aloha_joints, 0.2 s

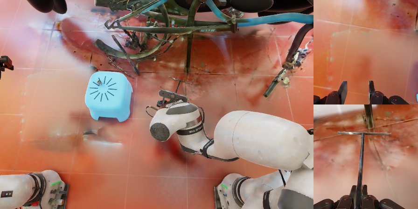R joints 38 4 10 -142 -67 142 121, 404 -154 150, 58 -18 -79, -30 -95 0, 12. L joints 3 -19 9 -136 2 129 2, 489 578 333, 21 3 -98, 14 -99 0, 36. Camera 85 -87 1034, 33 1 -94, 2 -100 -1
[0.059, -0.329, 0.149, -2.368, 0.038, 2.250, 0.037, 0.40, 0.668, 0.062, 0.178, -2.483, -1.169, 2.486, 2.120, 0.13]

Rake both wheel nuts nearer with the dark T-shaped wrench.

[0.059, -0.329, 0.149, -2.368, 0.038, 2.250, 0.037, 0.40, 0.596, -0.060, 0.117, -2.545, -0.956, 2.571, 1.834, 0.00]
